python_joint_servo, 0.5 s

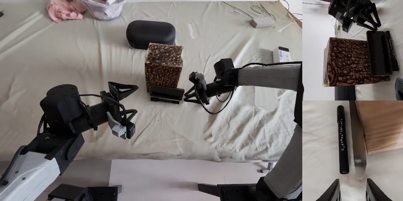R joints 5 121 72 -30 -52 -57, 385 -111 40, 5 80 -60, 93 -25 -25, 30. L joints -9 60 26 11 45 93, 277 112 201, 52 -81 -27, -34 9 -94, 98. Camera 67 60 572, 49 -1 -87, -2 -100 0
right.servo_j([0.088, 2.117, 1.264, -0.520, -0.914, -1.000])
right.gripper.move(0.030)
left.servo_j([-0.162, 1.042, 0.452, 0.191, 0.792, 1.625])
left.gripper.move(0.098)

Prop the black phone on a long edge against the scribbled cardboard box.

right.servo_j([0.049, 1.792, 1.108, -0.578, -0.817, -0.864])
right.gripper.move(0.040)
